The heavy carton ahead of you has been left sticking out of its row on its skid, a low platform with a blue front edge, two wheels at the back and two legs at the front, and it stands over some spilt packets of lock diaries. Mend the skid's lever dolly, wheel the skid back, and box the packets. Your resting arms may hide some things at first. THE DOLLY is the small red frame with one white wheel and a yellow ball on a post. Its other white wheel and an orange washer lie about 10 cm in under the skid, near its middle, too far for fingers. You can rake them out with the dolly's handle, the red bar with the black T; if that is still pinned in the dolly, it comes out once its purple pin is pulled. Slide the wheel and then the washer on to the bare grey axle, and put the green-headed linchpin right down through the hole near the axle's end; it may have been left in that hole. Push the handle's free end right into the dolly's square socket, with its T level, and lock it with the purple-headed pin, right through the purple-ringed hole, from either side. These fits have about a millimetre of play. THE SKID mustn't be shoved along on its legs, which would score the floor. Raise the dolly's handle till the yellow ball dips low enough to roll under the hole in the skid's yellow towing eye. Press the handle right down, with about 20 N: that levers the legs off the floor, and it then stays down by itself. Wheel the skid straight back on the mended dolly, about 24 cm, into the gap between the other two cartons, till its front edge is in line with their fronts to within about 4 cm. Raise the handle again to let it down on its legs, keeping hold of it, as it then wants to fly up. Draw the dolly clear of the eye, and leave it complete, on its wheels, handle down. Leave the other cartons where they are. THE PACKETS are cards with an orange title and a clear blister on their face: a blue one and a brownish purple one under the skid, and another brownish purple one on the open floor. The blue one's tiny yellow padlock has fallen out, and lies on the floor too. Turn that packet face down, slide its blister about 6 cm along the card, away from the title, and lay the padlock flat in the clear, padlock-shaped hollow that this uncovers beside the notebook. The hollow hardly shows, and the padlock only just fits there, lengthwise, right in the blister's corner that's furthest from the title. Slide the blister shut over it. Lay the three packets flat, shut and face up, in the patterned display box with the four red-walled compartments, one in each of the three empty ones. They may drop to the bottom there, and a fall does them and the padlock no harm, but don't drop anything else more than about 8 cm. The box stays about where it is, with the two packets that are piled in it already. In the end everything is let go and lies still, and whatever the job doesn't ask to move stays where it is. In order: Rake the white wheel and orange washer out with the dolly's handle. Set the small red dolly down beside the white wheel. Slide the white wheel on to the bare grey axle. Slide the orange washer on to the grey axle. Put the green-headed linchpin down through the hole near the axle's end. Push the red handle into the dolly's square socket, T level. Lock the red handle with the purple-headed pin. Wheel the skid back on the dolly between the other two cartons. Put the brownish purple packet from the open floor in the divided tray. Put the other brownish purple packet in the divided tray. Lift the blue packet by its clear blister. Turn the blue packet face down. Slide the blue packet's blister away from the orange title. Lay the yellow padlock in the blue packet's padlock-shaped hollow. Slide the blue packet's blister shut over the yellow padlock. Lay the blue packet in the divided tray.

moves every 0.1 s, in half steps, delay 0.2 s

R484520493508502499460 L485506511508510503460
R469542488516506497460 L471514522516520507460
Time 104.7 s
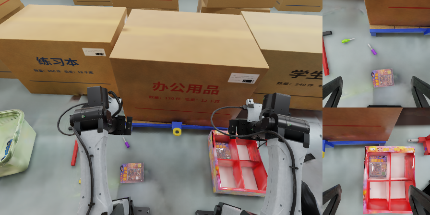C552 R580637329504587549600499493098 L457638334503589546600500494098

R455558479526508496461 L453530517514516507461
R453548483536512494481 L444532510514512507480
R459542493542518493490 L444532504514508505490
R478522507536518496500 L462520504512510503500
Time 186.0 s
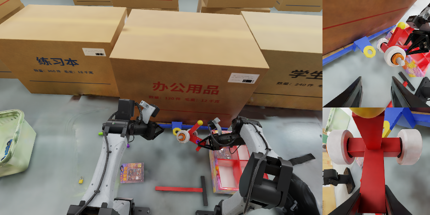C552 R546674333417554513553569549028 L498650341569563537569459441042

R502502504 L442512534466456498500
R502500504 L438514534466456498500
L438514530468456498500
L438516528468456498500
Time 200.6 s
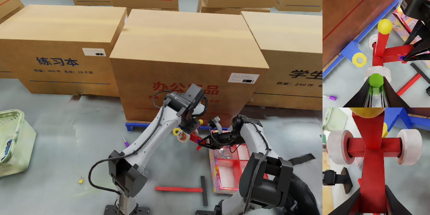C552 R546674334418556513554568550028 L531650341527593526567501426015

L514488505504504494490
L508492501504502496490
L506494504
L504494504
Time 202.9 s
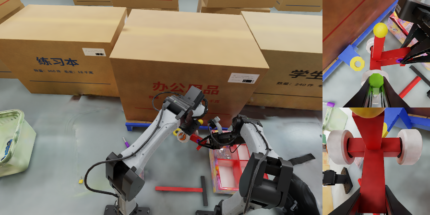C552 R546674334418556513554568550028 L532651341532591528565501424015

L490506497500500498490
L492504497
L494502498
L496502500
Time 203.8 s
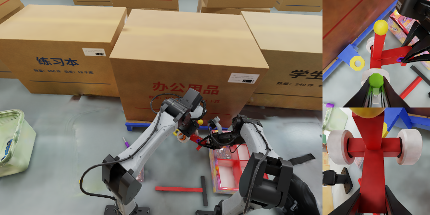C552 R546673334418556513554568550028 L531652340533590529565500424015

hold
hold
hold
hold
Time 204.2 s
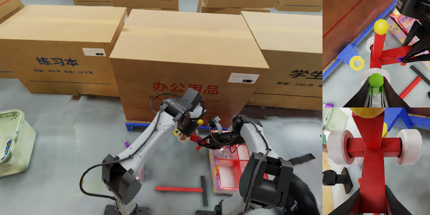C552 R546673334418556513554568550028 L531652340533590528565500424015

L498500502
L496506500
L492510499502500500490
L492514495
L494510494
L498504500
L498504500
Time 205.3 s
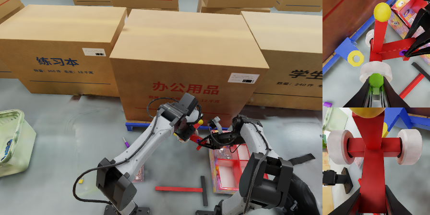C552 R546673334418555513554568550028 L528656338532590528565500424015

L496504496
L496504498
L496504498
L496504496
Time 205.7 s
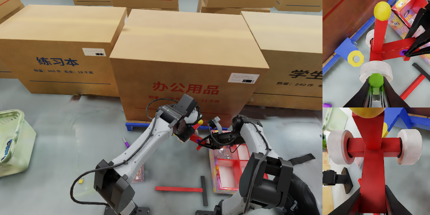C552 R546673334418555513554568550028 L528657338534590529565500424015

L496504498
L496504498
L496504496
L496504498
L496504498
L496504498
L496504498
L498504498
L498504498496498502514
L498504498498498502511
L500502500498498500509
L506496508
L509494511
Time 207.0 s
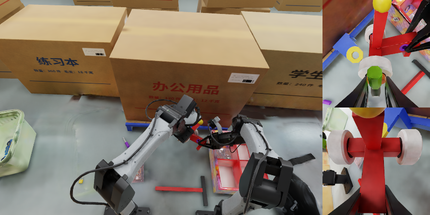C552 R546673334418556514554568550028 L526658336531591526565500424026

L509494511
L509494511
L509496509
L500492496496500502500
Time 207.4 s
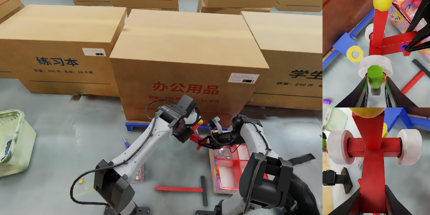C552 R546673334418556514554568550028 L526657336531591527565500424026

L493486482491500509500
L494460492492498506500
L496442504496496502500
L474454526498488500500
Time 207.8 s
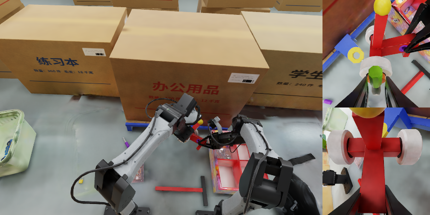C552 R546673334418556514554568550028 L527654337532591527565500424026

L451476541498480500500
L441498542496478502500
R499508508500510494490 L439506542494478504500
R499516518499522488490 L441506542496478502500
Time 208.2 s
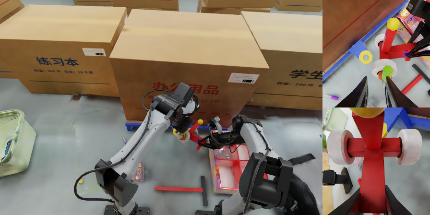C552 R546673334418556514554568550028 L523646342532589532571500429026

R499520522501526484490 L442504540496480502500
R489530509504530476490 L463504522496488502500
R480540499508536467490 L487504509
R475548492509540459490 L500504498
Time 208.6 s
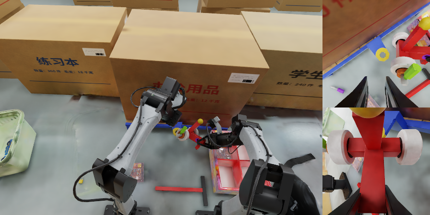C552 R544673334421557522560566545028 L511647350526590535580500440026

R478546499513544455490 L504504496
R485544521521548453490 L506504496
R492542535527550450490 L504504496
R499538546531556450490 L504504498
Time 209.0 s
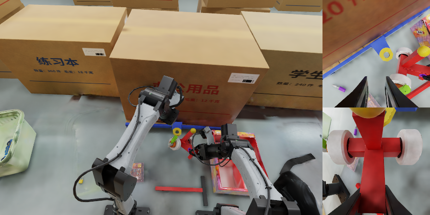C552 R535679323431568526571559538028 L511647351526590535580500440026

R504528558537562450490 L504502498
R506520570545568449490
R505508580551572449490
R503498586557574452490
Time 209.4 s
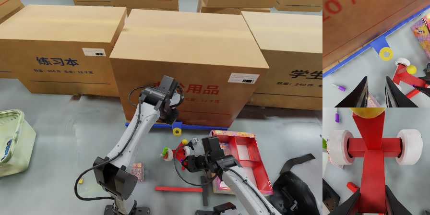C552 R527691313452583529587540530028 L511647351526591534580500440026

R500490592563576456490
R498492596567580458490
R498492594568580462490
R512484589562572472490
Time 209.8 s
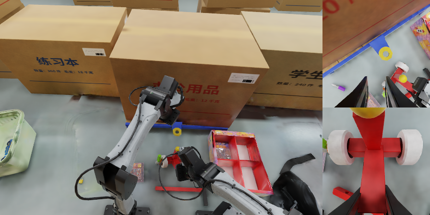C552 R520697310476589539596516522028 L511647350526591534580500440026

R521488581555560482490
R525490575550546491490
R525496571545538489490
R528498564541534487490
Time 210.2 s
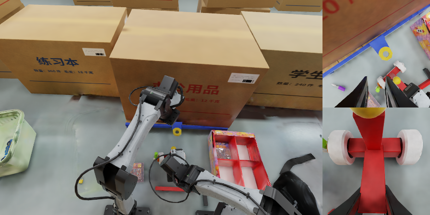C552 R517699312489587549599507511028 L511647350526591534580500440026

R532502556539532485490
R535506550535530486490
R537512544533528486490
R539516542531526486490
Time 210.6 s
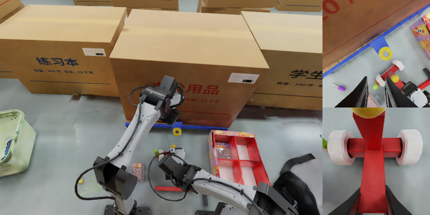C552 R516700315491584553600506507028 L511647350526591534580500440026

R540520537529526484490
R540520533525524484490
R542520531525524482490
R544518527523524484490
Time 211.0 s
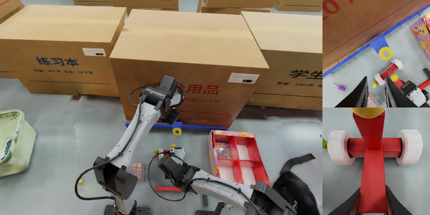C552 R515701317491582556600506506028 L511647350526591534580500440026

R544518527521524483490
R544518525521524483490
R544518525521524483490
R543516521519522483490
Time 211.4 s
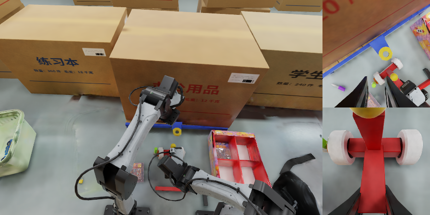C552 R515701318492581558600506505028 L511647350526591534580500440026

R545512513513520485490
R543508507509518485490
R542506503505516484490
R542506501503512484490
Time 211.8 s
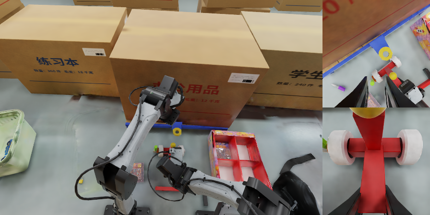C552 R515702320493577563600507503028 L511647350526591534580500440026

R542506501503510482490
R542506501503510482490
R542506501503510482490
R542506501503510482490
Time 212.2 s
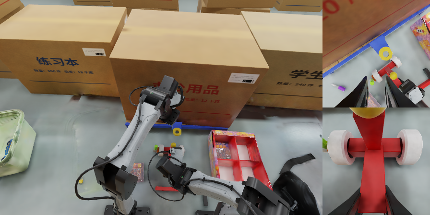C552 R515702320493577564600508501028 L511647350526591534580500440026

R542506501503508482490
R542506501503508482490
R542506501501508480490
R500500500500500500490
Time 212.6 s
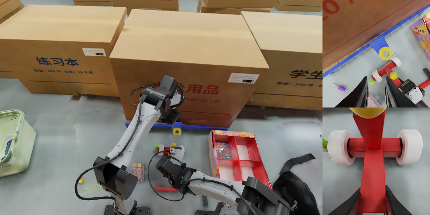C552 R515702320493576564600509500028 L511647350526591534580500440026

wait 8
R508498497500500496490
R514496495497502492490
R524490498499504488490
R534482500501508484490
R540482503503510484490
R545484507507512482490
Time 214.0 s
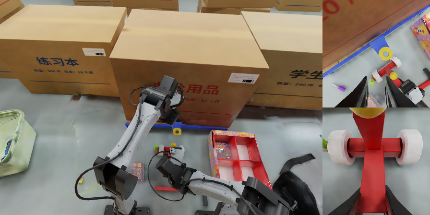C552 R515702320493577564600508501028 L511647350526591534580500440026

R541488509509510483490
R539494512509510485490
R541498509509510483490
R543504507507510482490
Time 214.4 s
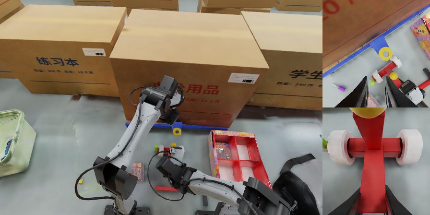C552 R515701320493578563600508501028 L511647350526591534580500440026

R543506507507510482490
R542506505505510482490
R542506505505510482490
R542506503505510482490
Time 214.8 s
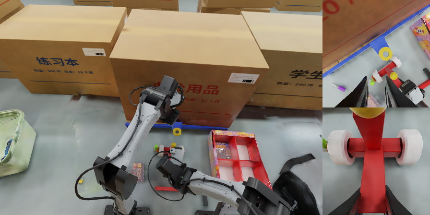C552 R515702320493577564600509500028 L511647350526591534580500440026

R542506503505510482490
R542506503505510480490
R542504503503510480490
R542504503503510480490
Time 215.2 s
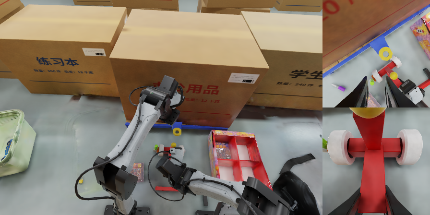C552 R515702320493576564600509500028 L511647350526591534580500440026

R542504501503508482490
R544504501503508480490
R544504501503510480490
R542504501503508482490
R542504503503510482490
R544504501503508480490
R500500500500500500490
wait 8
R512496495498500494490
R519490491495502488490
R526476492497502488490
R530462496499504486490
R536460504505508486490
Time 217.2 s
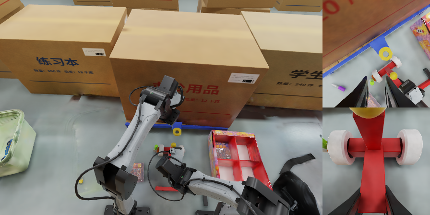C552 R515702320493577563600508500028 L511647350526591534580500440026

R543458515511512481490
R539460522515512483490
R536460524517510485490
R532460526519508487490
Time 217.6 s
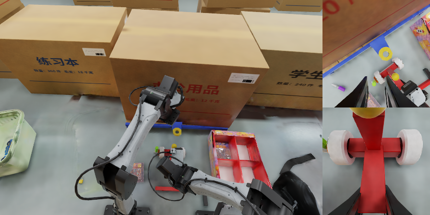C552 R516701317495581558600506500028 L511647350526591534580500440026

R532460526519508487490
R530460528519508487490
R528460528519508487490
R522458531521508491490
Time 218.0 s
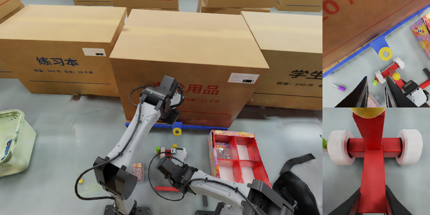C552 R518701317497582558600504499028 L511647350526591534580500440026

R508458532524506494490
R496456534526504500490
R490458537526502500490
R490460535524502500490
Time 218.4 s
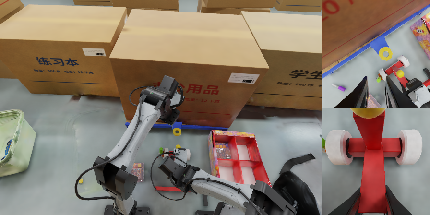C552 R522701316502583556600500497028 L511647350526591534580500440026

R486460535524500502490
R478462533522500507490
R472464532521498511490
R470468528517498513490
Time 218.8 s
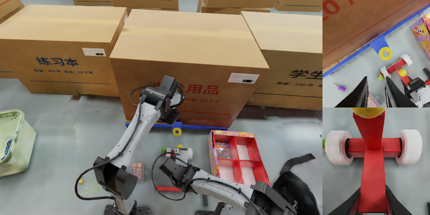C552 R524701316507581558600494496028 L511647350526591534580500440026

R467472524513498515490
R469476518511500513490
R477484514507500512490
R486492507505500508490
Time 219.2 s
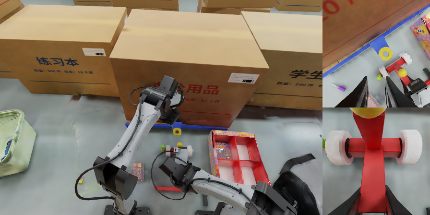C552 R523698319506578562600495496028 L511647350526591534580500440026

R494500500
R498502496
R500504496
R500504496
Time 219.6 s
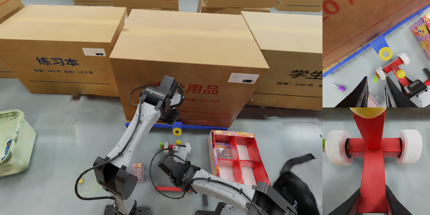C552 R521696321503576565600499496028 L511647350526591534580500440026

R500504496
R502506496
R502506496
R502504496
R502506496
R502506496
R502506496
R502506496
R498508498500500502490
R494510502
R492514503
R492520505
R496528502
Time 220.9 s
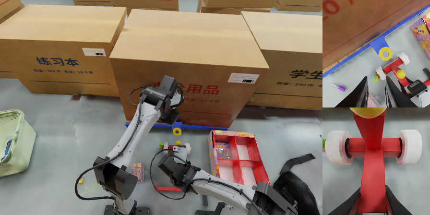C552 R521696321502576565600500496028 L511647350526591534580500440026

R500534500
R502532498
R502528498
R500526500
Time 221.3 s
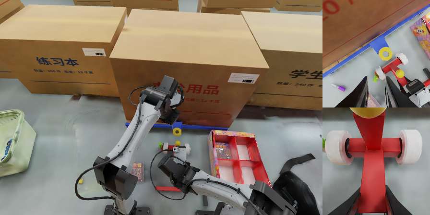C552 R520698321502575566600501496028 L511647350526591534580500440026

R502528498496500496490
R502528498496500496490
R502522498496500496490
R502518498
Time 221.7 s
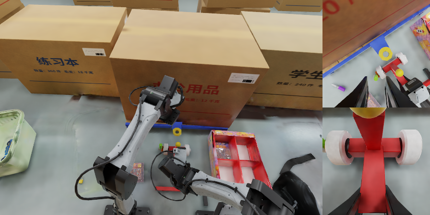C552 R521701321502575566600501496028 L511647350526591534580500440026

R500514500
R500514500
R502516498496500496490
R502514498
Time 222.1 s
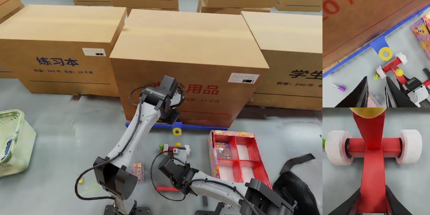C552 R521701321502575566600501496028 L511647350526591534580500440026

R502508498
hold
hold
hold
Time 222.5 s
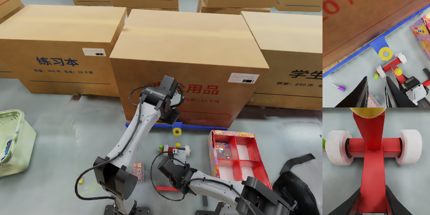C552 R521703320503576565600500496028 L511647351526591534580500440026

R500502498498500500529 L510504503508514495521
R500502498498500500529 L518506507515526489521
R502504496496500498525 L518526497519538487511
R509518481488496495500 L513532485523544482500
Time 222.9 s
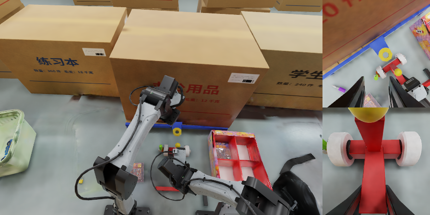C552 R520702322502574567600501495043 L512648351527590534578500437041

R512524475483496491500 L509530479525548480500
R514526475483496491500 L507526484527548478500
R524514460479494483500 L511526487529550476500
R533502448477492477500 L513532483527550476500
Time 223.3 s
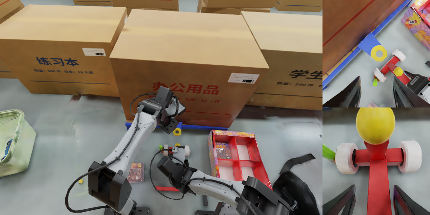C552 R520700323502572569600503494056 L513658347538587530564499423046

R517470447483478483500 L513534481527552476500
R495446452489462491500 L515532481529552476500
R491456460494454496485 L513532479529552476500
R496478468496448496485 L513532477529552476500
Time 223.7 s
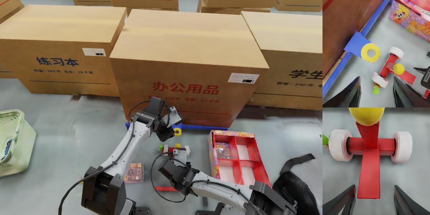C552 R522698317503577564600497499056 L513667343552581526545500411046

R506508466493444490491 L512532475529552476500
R514530461491442487500 L512532473529554476500
R512532461491440487500 L510536471525552476500
R504526462491438489500 L508544471521548477500
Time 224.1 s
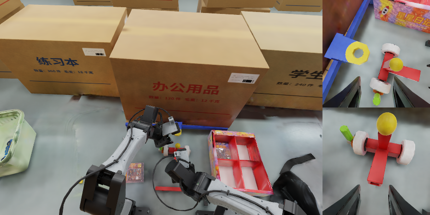C552 R522692312486577563597498524041 L514677339566573518520506402046

R501524460491434491500 L506558470513544479500
R501524458491434491500 L504566468507542480500
R503528454491432491500 L502542474503530484500
R503530452491430489500 L503518480501516488500
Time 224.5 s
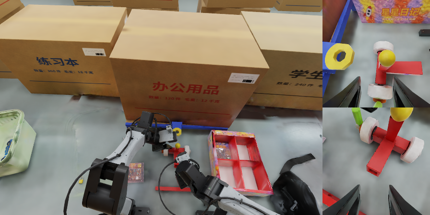C552 R524693309473578556588497548041 L514686336574567508500512401046

R505532450491430489500 L503500484501508490500
R505530448491430491500 L501496486497504492500
R503530446492430493500 L499498484495502492500
R502528444492430493500 L499498484494502494500
